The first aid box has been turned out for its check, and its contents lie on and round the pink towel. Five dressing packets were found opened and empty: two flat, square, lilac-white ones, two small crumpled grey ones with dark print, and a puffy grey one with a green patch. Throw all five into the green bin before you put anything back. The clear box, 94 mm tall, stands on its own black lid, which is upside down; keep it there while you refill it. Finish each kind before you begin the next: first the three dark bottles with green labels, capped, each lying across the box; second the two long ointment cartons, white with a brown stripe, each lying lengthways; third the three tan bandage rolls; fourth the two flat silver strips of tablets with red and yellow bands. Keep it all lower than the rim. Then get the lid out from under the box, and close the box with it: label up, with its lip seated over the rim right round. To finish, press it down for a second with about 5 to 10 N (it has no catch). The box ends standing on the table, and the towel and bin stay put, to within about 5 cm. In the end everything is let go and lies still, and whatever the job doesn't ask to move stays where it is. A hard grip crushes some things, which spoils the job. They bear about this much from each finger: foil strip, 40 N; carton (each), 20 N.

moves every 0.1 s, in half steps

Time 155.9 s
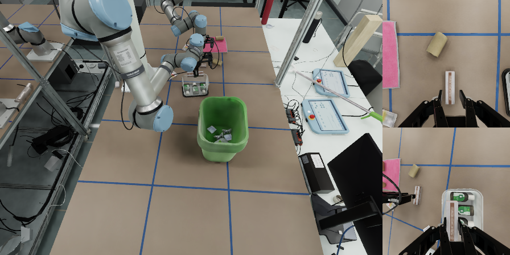C556 R509730512498596528507528404031 L520747571501600500494500400049

R501550498
R501552498
R501542498
R500542500
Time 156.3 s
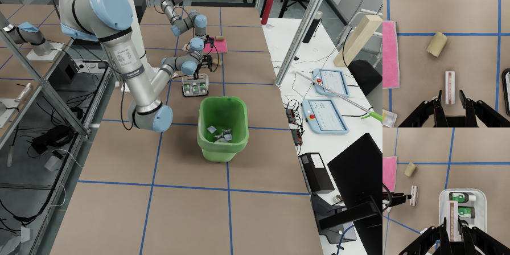C556 R509735512498596528507528404031 L520747571501600500494500400049

R500542500
R500546500
R500548500
R501550498
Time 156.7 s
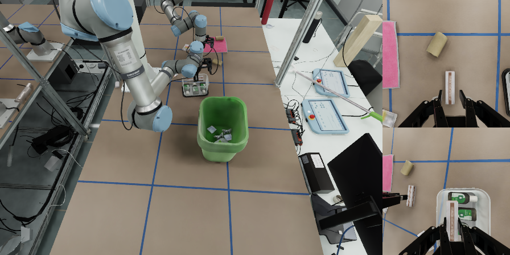C556 R509740512498596528507528404031 L520747571501600500494500400049

R501552498
R501552498
R501542498
R501536498
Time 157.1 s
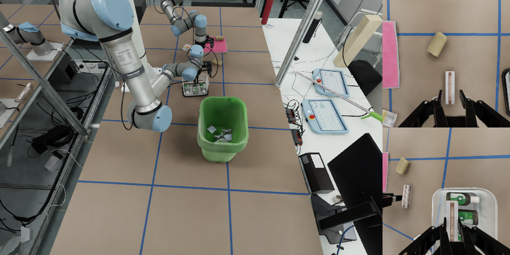C556 R509746512498596528507528404031 L520747571501600500494500400049

R500530500
R500524500
R500520500
R500516500
